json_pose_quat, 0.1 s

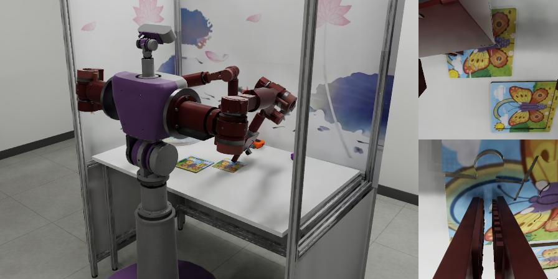R 566 34 18, -23 40 -89, -96 -24 14, 4. L 507 10 168, 0 1 -100, -100 -5 -1, 85. Camera -1027 -1152 845, 72 61 -34, 65 -76 0
{"right": {"position": [0.566, 0.034, 0.018], "rotation": [0.086, -0.757, 0.609, 0.220], "gripper": 0.004}, "left": {"position": [0.507, 0.010, 0.168], "rotation": [0.006, -0.724, 0.689, 0.003], "gripper": 0.085}}

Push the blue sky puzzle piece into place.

{"left": {"position": [0.506, 0.009, 0.166], "rotation": [0.006, -0.726, 0.688, 0.002]}}
